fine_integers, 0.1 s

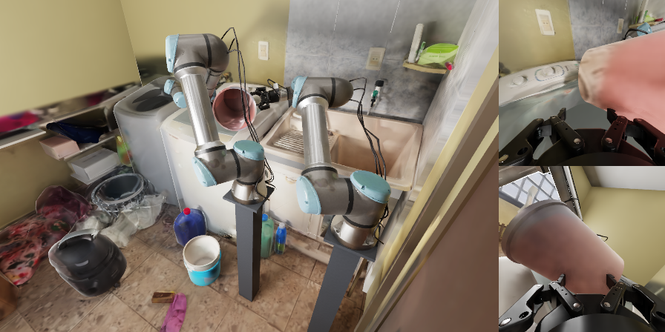R 528 511 986, -56 81 -16, 64 55 54, 88. L 456 697 951, 77 -43 -48, -52 -85 -7, 87. Camera -656 -177 1442, 71 42 -56, 51 -86 0
52810,51143,98576,-3687,-18382,-11074,8760,45647,69712,95130,24126,-7353,14681,8723

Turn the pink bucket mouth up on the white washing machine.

52743,49594,98514,-2628,-18794,-11892,8760,44286,69934,95031,23962,-7625,14611,8733
